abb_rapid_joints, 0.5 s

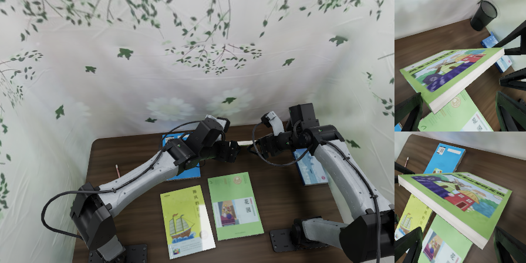R joints 4 73 64 -53 -36 -11, 284 -198 203, 33 62 -71, 50 -75 -43, 81. L joints -54 100 87 -29 4 -30, 284 -90 214, 38 -64 -67, -53 -75 41, 84. Camera -87 30 919, 53 -3 -85, -9 -100 -2
T_ROB_R: MoveAbsJ [4.3,73.3,63.9,-52.9,-36.3,-11.0], vmax, fine, tool0;
T_ROB_R: g_MoveTo 80.6;
T_ROB_L: MoveAbsJ [-53.8,100.5,87.0,-28.7,3.9,-30.0], vmax, fine, tool0;
T_ROB_L: g_MoveTo 84.2;

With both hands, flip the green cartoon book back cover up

T_ROB_R: MoveAbsJ [7.2,57.2,46.9,-31.4,-40.7,-11.6], vmax, fine, tool0;
T_ROB_R: g_MoveTo 79.9;
T_ROB_L: MoveAbsJ [-59.6,93.6,74.2,-12.5,-2.4,-22.6], vmax, fine, tool0;
T_ROB_L: g_MoveTo 83.0;
